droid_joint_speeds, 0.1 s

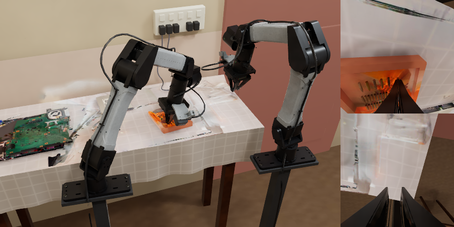R joints 16 86 68 -61 0 1, 288 -231 126, 18 4 -98, 26 -97 0, 21. L joints -51 127 98 -69 -10 113, 268 30 25, 4 23 -97, -28 94 21, 2. Camera -771 248 819, 79 -17 -58, -21 -98 0

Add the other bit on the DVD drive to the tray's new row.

[0.00, 0.00, 0.00, 0.00, 0.00, 0.00, 0.78, 0.00, 0.00, 0.00, 0.00, 0.00, 0.00, 1.00]
